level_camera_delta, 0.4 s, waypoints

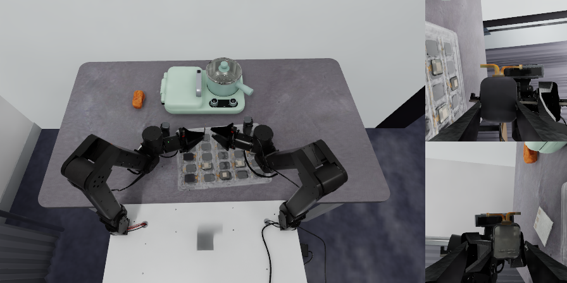R 18 747 442, -93 5 35, 8 99 6, 54. L -31 762 436, 93 9 35, 12 -99 -7, 34. Camera 916, 1 88 48, 100 -2 0

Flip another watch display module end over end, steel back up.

R490496505492508510501 L500482499492489487494
